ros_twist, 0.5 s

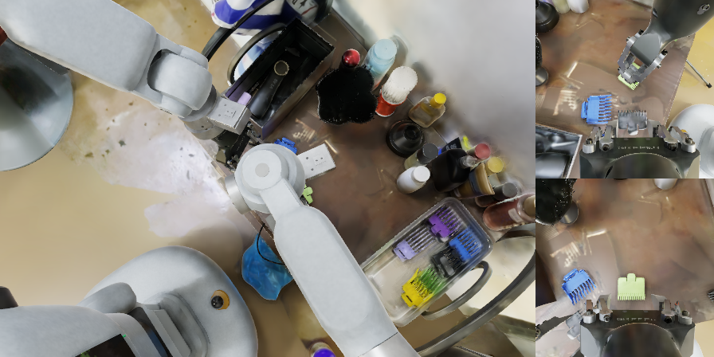R 437 83 52, 20 -4 -98, -20 -98 0, 62. L 404 173 51, 18 -41 -89, -88 -47 3, 43. Camera 306 -6 962, 11 15 -98, 82 -57 0

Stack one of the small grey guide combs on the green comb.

right_twist: {linear: {x: 0.019, y: -0.005, z: -0.063}, angular: {x: 0.01, y: 0.00, z: 0.02}}
right_gripper: {position: 0.061}
left_twist: {linear: {x: 0.000, y: 0.000, z: 0.000}, angular: {x: 0.00, y: 0.00, z: 0.00}}
left_gripper: {position: 0.031}
